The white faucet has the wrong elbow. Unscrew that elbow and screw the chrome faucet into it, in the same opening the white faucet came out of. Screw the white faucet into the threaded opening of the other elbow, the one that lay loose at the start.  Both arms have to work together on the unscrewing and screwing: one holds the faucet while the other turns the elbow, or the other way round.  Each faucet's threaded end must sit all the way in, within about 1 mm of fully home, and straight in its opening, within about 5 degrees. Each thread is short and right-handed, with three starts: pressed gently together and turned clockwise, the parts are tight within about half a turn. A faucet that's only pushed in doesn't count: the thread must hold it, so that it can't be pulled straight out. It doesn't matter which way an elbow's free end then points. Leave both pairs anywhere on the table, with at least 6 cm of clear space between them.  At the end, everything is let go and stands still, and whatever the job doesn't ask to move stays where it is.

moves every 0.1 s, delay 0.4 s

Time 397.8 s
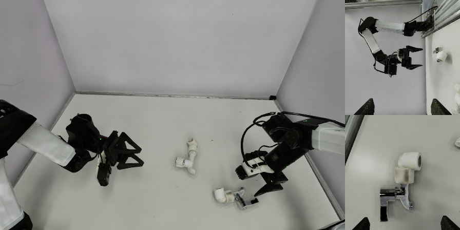C541 R562645336454589493466490594080 L479622341594499466503600505064

R510500485494500496500
R510501485494500496500
R509501485494500496500
R509501485494500496500
R509501485494500496500
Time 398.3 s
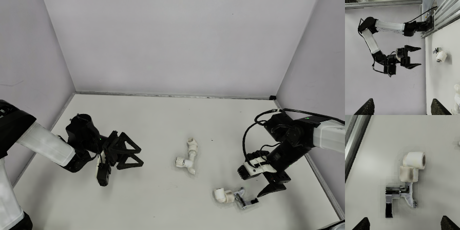C541 R563644335455589491465492593080 L479623341594499466503600505064

R509501485494500495500
R509501485494500495500
R509501486494500496500
R508502487494500496500
R508502488495500496500
R508502488495500496500
R508502488495500496500
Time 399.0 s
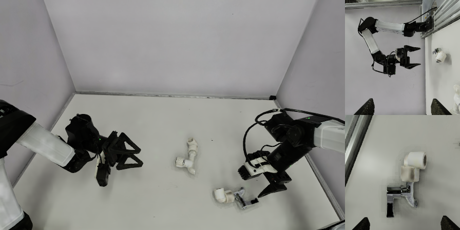C541 R563644334455589490465493593080 L479623340594499466503600505064

R508502488495500496500
R508502488495500496500
R508502488495500496500
R507502489495500496500
R506502492496500497500
R504502495498500498500
R503501497
R502501498
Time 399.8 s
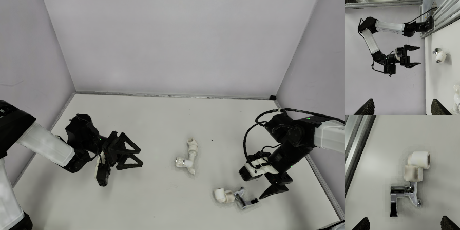C541 R564644333457589488465495594080 L479623340594499466503600505064

R502501498
R502502498
R502502498
R501502499
R502502498
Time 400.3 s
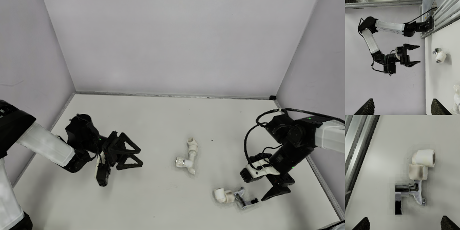C541 R565644331458590487465497594080 L479623340594499466503600505064

R502502498
R501502498
R501502498
R501502498
R502502498
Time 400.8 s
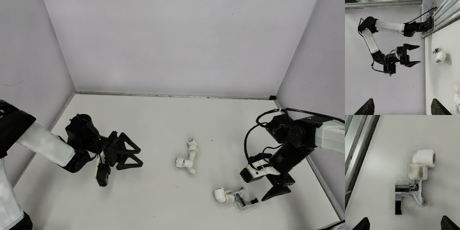C541 R565644331458590487465497594080 L479623340594499466503600505064

R501502498
R501502498
R501502498
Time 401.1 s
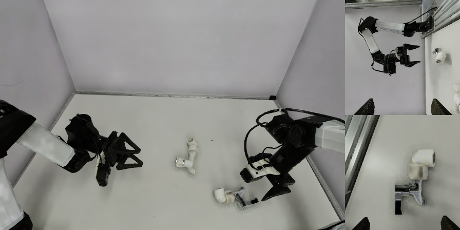C541 R565644331458590487465497594080 L479623340594499466503600505064

done
